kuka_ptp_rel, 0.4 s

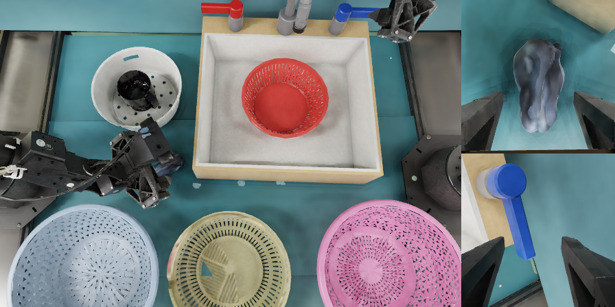R joints -56 -18 36 -8 37 -41, 315 -279 186, 52 25 -81, 85 -26 47, 44. L joints -7 1 54 61 22 -92, 30 148 21, 29 -41 -86, -86 -51 -5, 55. Camera -129 3 677, 28 0 -96, 0 -100 0

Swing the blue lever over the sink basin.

R: PTP_REL {A1 -0.35, A2 2.70, A3 1.57, A4 -0.52, A5 -4.33, A6 0.50}
R: GRIP(44.7)
L: PTP_REL {A1 -2.03, A2 -5.99, A3 0.85, A4 -9.81, A5 4.05, A6 8.60}
L: GRIP(55.9)
